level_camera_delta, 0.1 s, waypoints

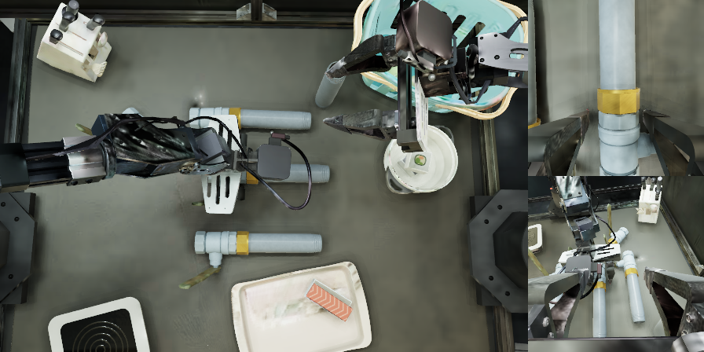R 95 490 174, -87 48 4, 9 9 99, 58. L -28 715 117, 32 95 2, -3 3 -100, 52. Camera 734, 2 99 15, 100 -2 0

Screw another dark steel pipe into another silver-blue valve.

R500482504507495485501 L490460500499500499501
